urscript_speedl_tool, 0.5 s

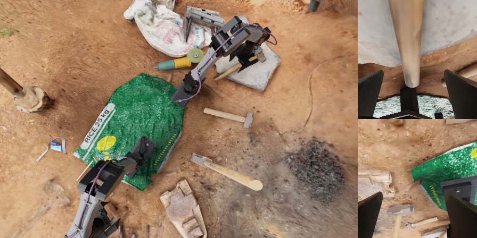R -309 927 -277, 2 100 2, -59 0 81, 87. L 339 1041 510, 1 99 -14, 50 -13 -86, 87. Camera 1160, 0 98 17, 100 0 0

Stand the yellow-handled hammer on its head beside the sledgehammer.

speedl(in_tool([0.000, 0.000, 0.000, 0.00, 0.00, 0.00]), a=5) # right
rq_move(0) # right
speedl(in_tool([-0.002, 0.000, 0.001, 0.00, 0.00, 0.00]), a=5) # left
rq_move(0) # left
